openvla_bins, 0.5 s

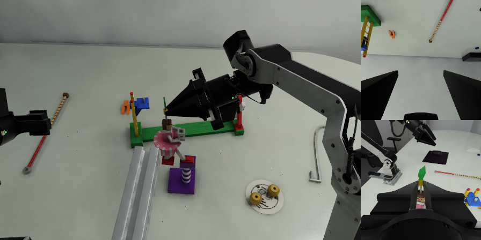R -20 -20 592, -93 35 11, -19 -71 67, 8. L -330 -5 608, -4 -22 97, -100 4 -3, 75. Camera 708, 0 -67 -75

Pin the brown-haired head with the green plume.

129 132 132 127 126 128 0 128 128 128 128 128 128 222
